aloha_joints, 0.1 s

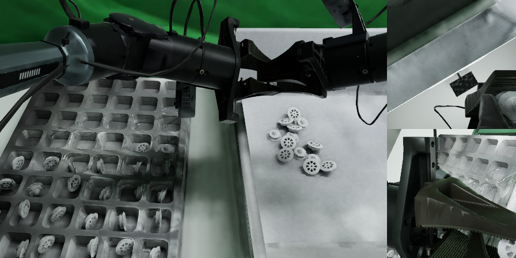R joints 7 105 -76 70 54 -47, 420 -79 182, 30 80 -51, 41 -60 -69, 48. L joints -27 119 -91 -80 44 -43, 419 -73 180, 22 -89 -40, 86 -1 50, 27. Camera 29 33 509, 66 1 -75, 2 -100 1
[-0.469, 2.073, -1.580, -1.401, 0.772, -0.757, 0.27, 0.131, 1.829, -1.323, 1.230, 0.947, -0.827, 0.48]

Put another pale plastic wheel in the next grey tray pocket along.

[-0.420, 1.987, -1.486, -1.366, 0.787, -0.789, 0.05, 0.080, 1.768, -1.278, 1.150, 0.961, -0.840, 0.49]
